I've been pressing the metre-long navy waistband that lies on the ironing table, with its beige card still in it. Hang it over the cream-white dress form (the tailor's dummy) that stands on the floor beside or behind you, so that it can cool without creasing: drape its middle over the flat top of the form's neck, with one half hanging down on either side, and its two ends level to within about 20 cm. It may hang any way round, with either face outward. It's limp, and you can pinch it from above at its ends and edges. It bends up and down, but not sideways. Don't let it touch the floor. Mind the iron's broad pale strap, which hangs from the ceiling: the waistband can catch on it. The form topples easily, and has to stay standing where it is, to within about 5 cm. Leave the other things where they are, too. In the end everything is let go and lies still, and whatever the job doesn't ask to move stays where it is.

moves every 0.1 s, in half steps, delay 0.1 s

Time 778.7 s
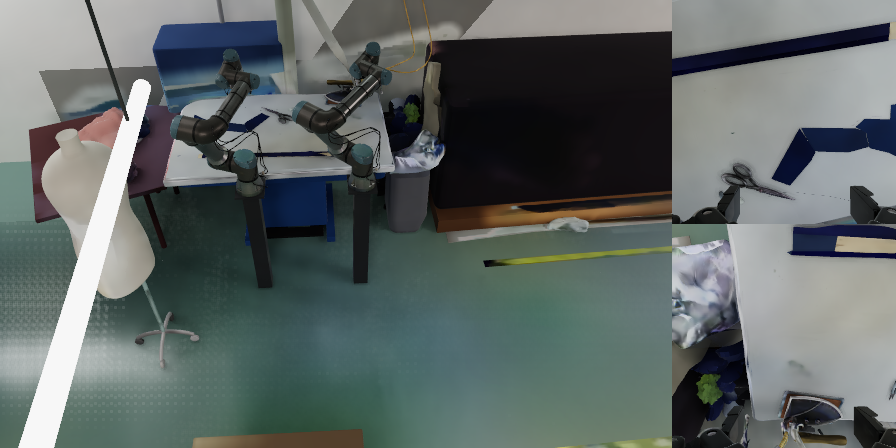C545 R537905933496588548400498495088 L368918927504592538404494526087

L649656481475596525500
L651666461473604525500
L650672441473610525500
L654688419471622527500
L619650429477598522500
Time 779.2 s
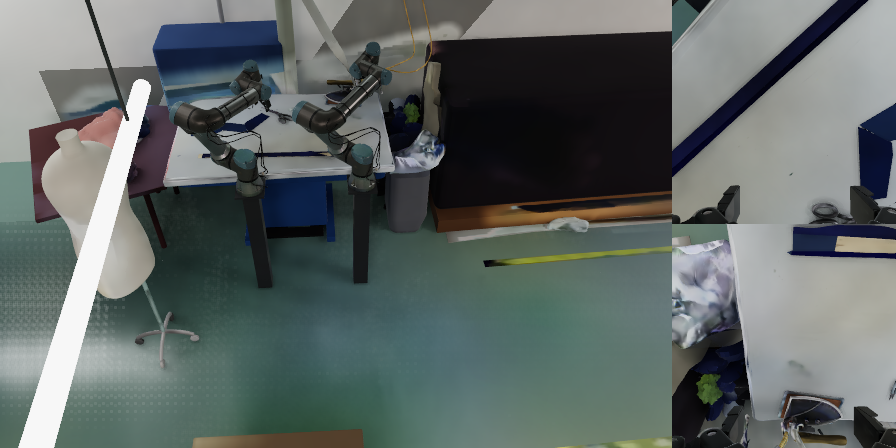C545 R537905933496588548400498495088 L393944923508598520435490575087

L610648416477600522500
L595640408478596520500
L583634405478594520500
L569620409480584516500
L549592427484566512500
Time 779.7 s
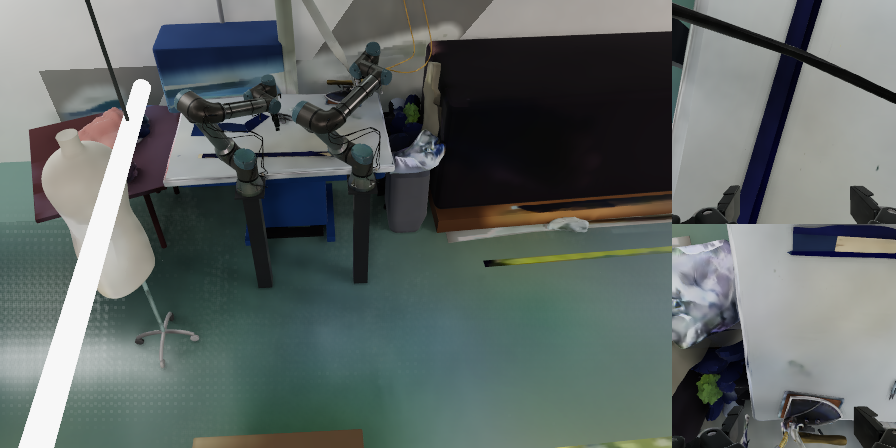C545 R537905933496588548400498495088 L409966910503600505481496598087

L530562449489544509500
L518536470493526505500
L508520485496514504500
L505510493498506502500
L502506496
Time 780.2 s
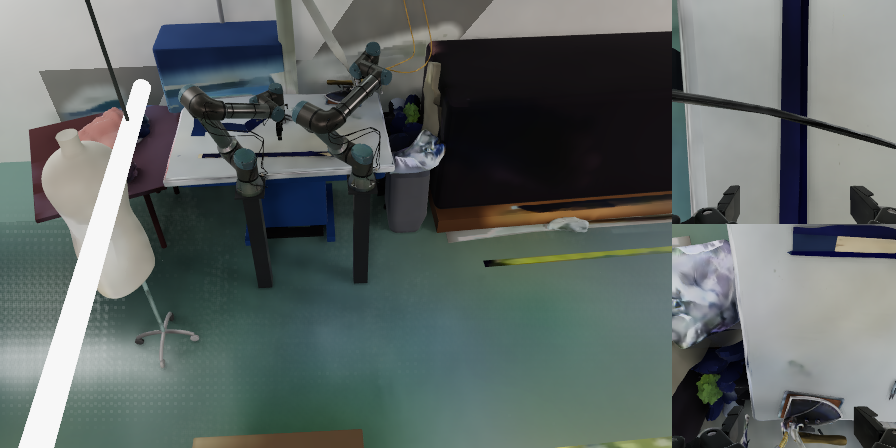C545 R537905933496588548400498495088 L413973904500600500500500600087

hold
hold
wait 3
L502514500
L506552501
L506600497
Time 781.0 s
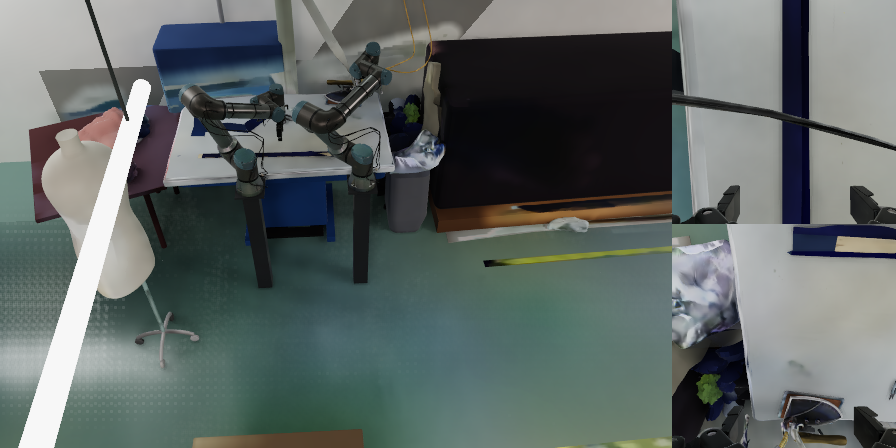C545 R537905933496588548400498495088 L413974903500600500500500600087

L505640491
L500654484
L494634481
L494596483
L493558487
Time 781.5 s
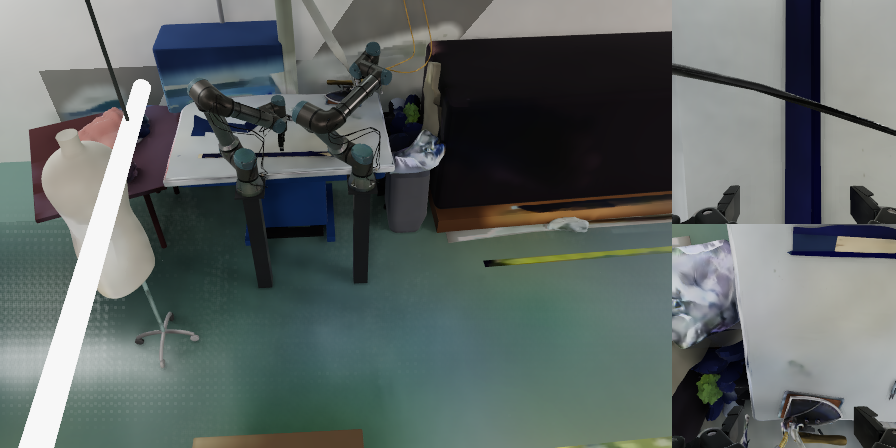C545 R537905933496588548400498495088 L414992902500600500500500600087

L497530494
L498514496
L498506498
hold
hold
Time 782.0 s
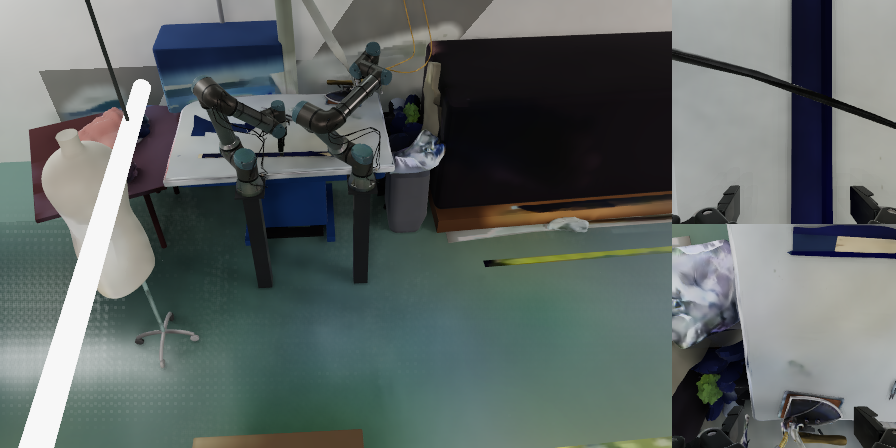C545 R537905933496588548400498495088 L413998901500600500500500600087

hold
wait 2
L500512502500500500460
L502522502500500498460
L502526504500500498460
L500530502
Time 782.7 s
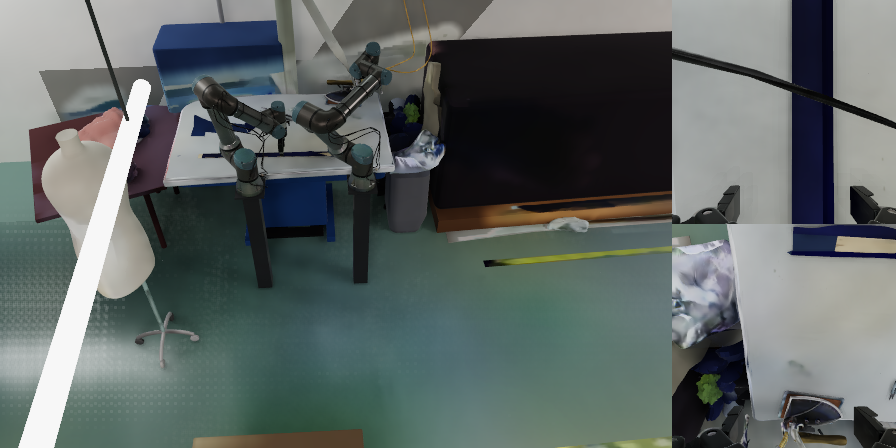C545 R537905933496588548400498495088 L413999901500600500500500600074

L500530502500500500461
L500526502500500500477
L500522500500500500488
L500516500500500500488
L498512500
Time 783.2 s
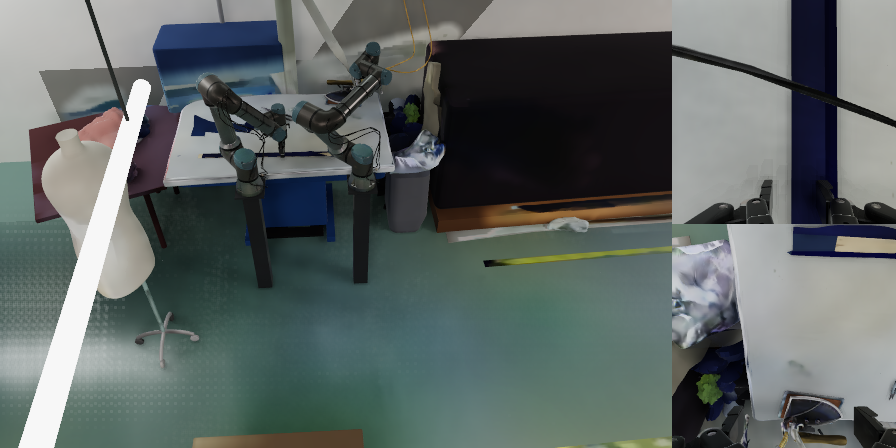C545 R537905933496588548400498495088 L413999901500600500500500600035

L500508500500500500465
L500504500500500500465
L500502500500500500465
hold
L500500500500500500478
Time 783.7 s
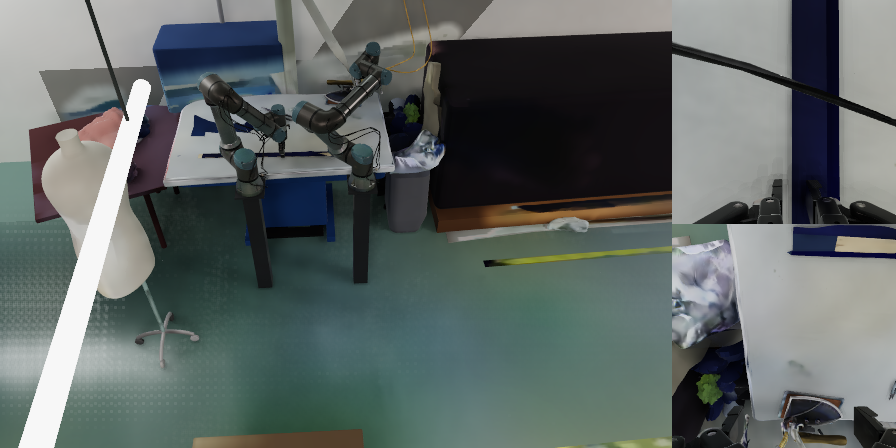C545 R537905933496588548400498495088 L413999901500600500500500600015

L500500500500500500492
L500500500500500500492
L500500500500500500492
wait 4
L500488498510500499492
L498476496520500500492
L501466494530500499492
L501470494526500499492
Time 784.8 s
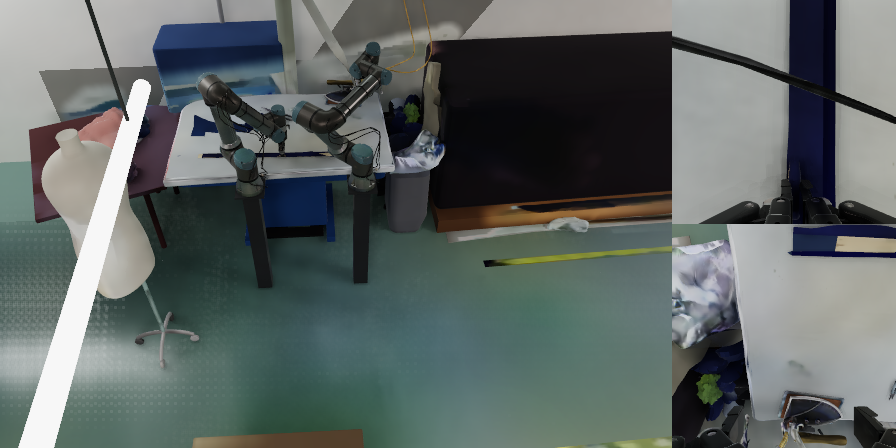C545 R537905933496588548400498495088 L413999901500600503500497600009

L501466494530500499492
L499464494532500500492
L499458492536500500492
L499466494530500499492
L500476496520500500492
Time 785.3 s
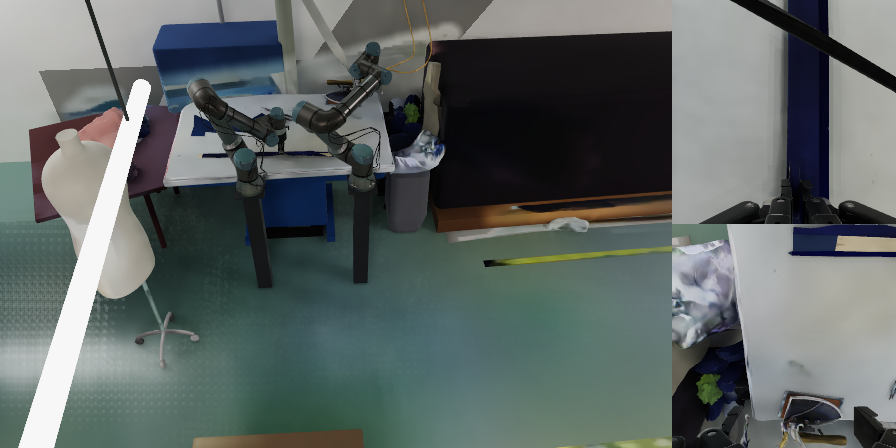C545 R537905933496588548400498495088 L413998900500598520501480598009

L500486498512500499492
L500494498506498499492
hold
hold
hold
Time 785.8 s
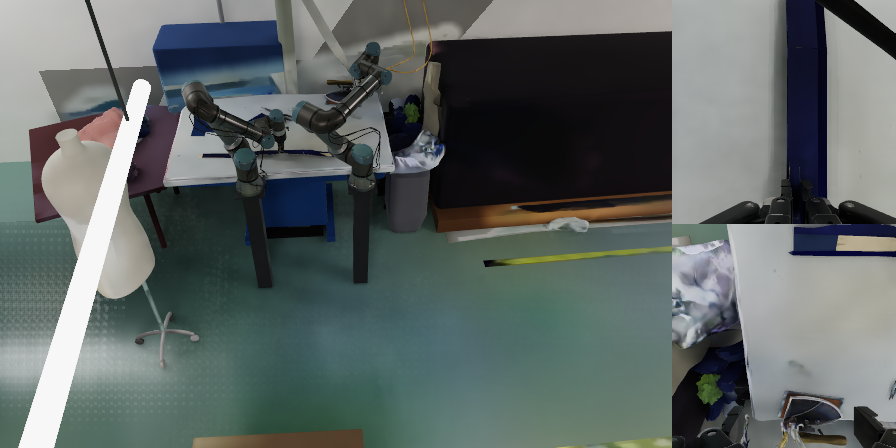C545 R537905933496588548400498495088 L413995899501596527500473596009

hold
hold
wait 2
L499492506
L497468522
L491432545498498500492
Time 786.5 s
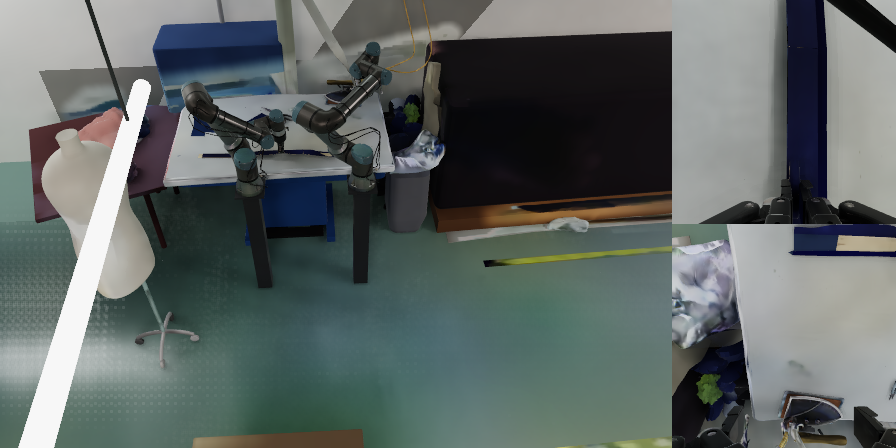C545 R537905933496588548400498495088 L413995899501596527500473596009

L475382574498494498492
L450332599500492498492
L412280617500490496492
L421314594502492498492
L381280591502490496492
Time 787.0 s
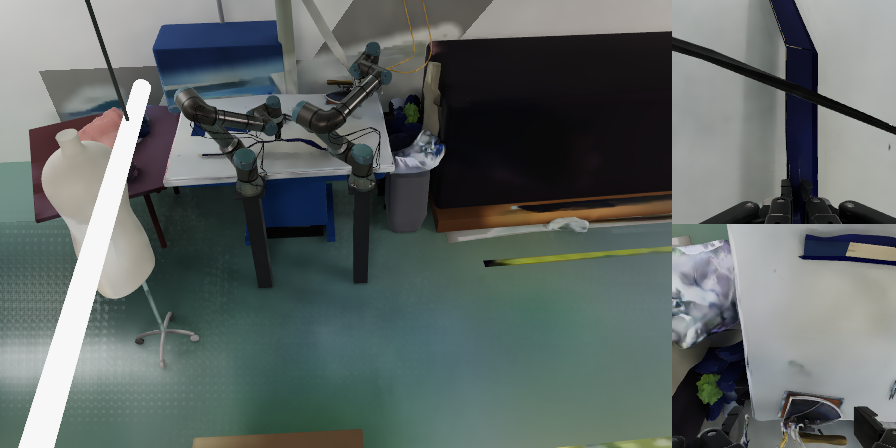C545 R537905933496588548400498495088 L408977911500596526497474596009

L404334561502492498492
L361292554504492498492
L317252535506490499492
L342294522506492499492
L306262492508490499492
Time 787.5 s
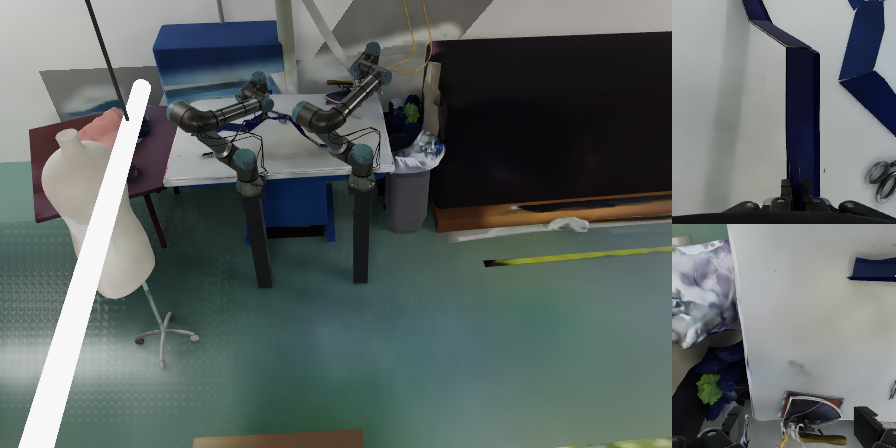C545 R537905933496588548400498495088 L386943922500596528491472596009

L353324483506492501492
L327296450508492501492
L368346455506494501492
L346322422508492503492
L337312391509492505492
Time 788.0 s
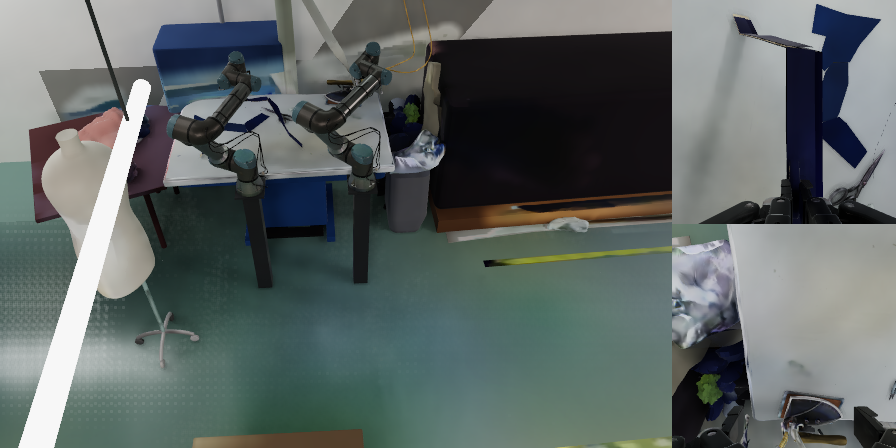C545 R537905933496588548400498495088 L363915917498595531488469594009

L370348404508494503492
L376350387507494505492
L396370387507494505492
L419394402506496505492
L444426427504496502492
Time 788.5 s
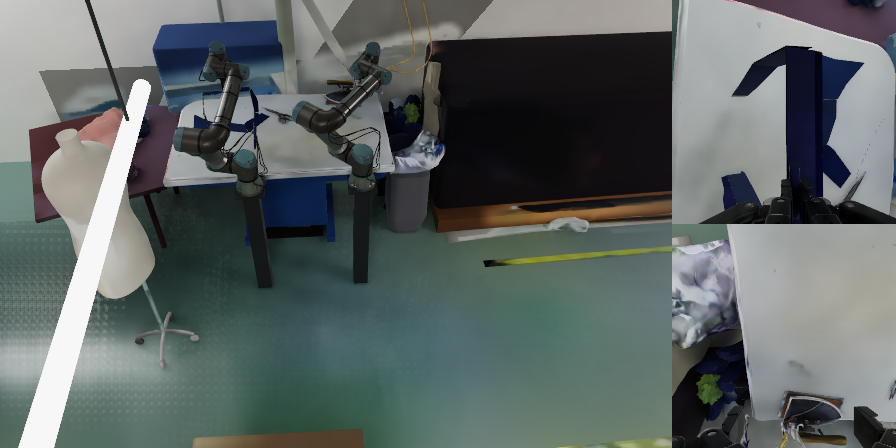C545 R537905933496588548400498495088 L345894903495594534485465593009

L467454454
L483474476
L491486487
L497492494
L498496498
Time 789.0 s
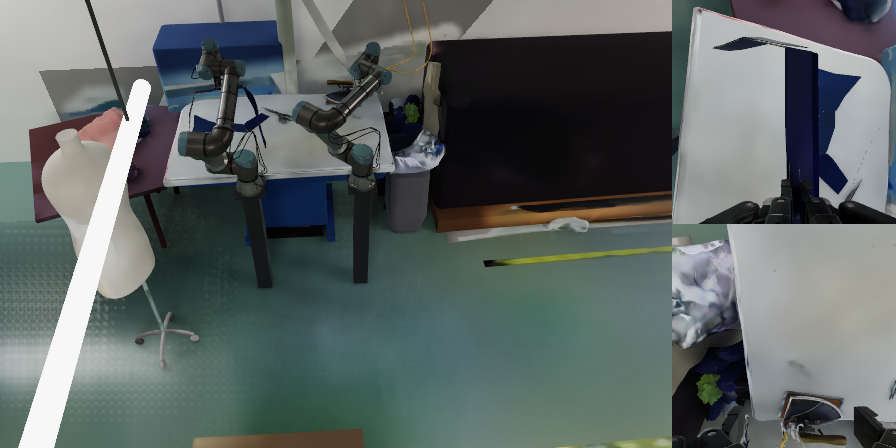C545 R537905933496588548400498495088 L339887896494593535484464592009

hold
hold
hold
hold
L498498502
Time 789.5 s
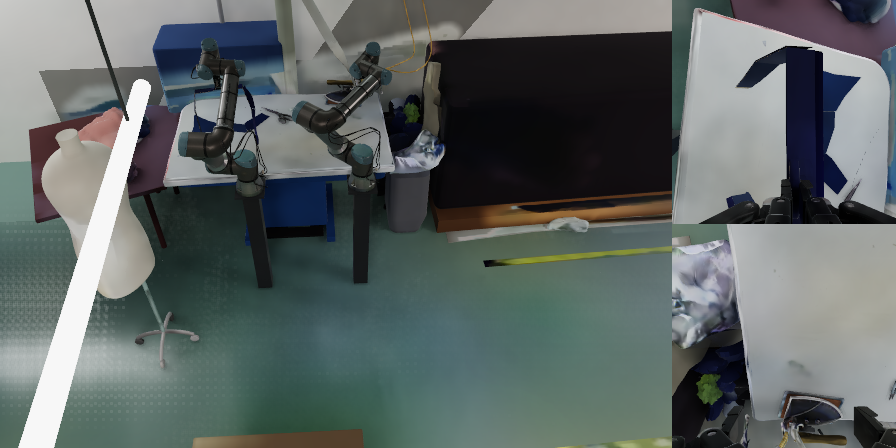C545 R537905933496588548400498495088 L339886896494593535484464592009

L486490500504494500492
L468476498508488501492
L444456496512478503492
L419436489516468504492
L392416479519460506492
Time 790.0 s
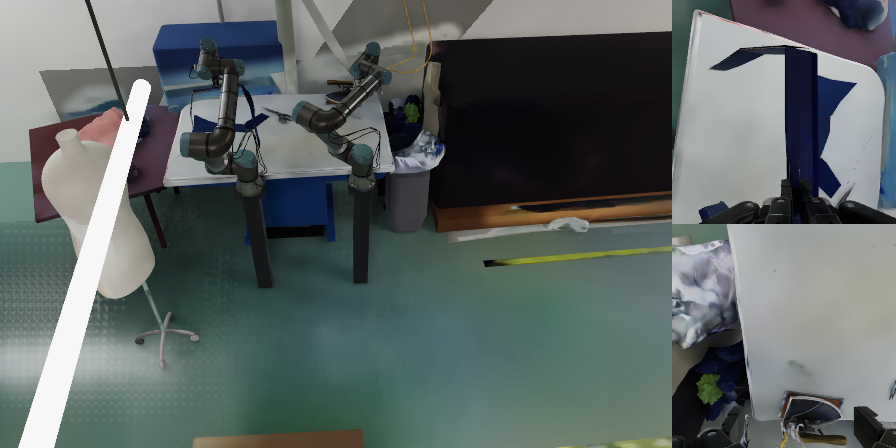C545 R537905933496588548400498495088 L335883895491592538479461590009

L367396467523450509492
L347380448527442511492
L329364426528434515492
L316350398532428520492
L355380413524442517492
